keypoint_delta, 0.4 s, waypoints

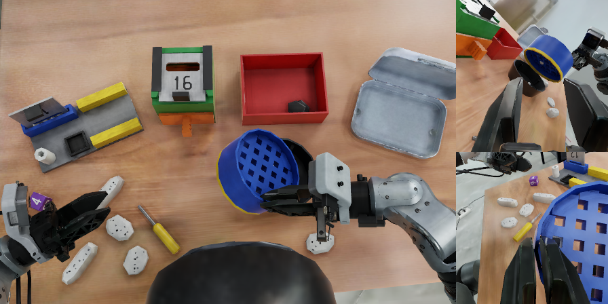R 56 536 68, -96 29 2, 11 28 95, 5. L -180 555 66, 87 -7 50, 33 -67 -67, 34. Camera 689, 0 97 25, 100 0 0

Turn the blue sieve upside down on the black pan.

R508492510517544496515536488 L476474488510521496482527520
